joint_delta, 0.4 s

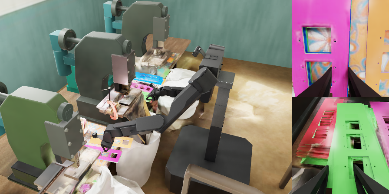R joints -5 2 20 -91 -4 -15 37, 472 -96 48, 83 10 -54, 10 -99 -3, 45. L joints 42 -40 -32 36 50 -7 -61, 515 523 18, 22 5 -97, 17 -99 -1, 27. Camera -181 1524 1246, 32 -76 -56, -92 -38 0

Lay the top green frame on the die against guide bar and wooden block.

R499500500501499504498455 L499497500508501499495515
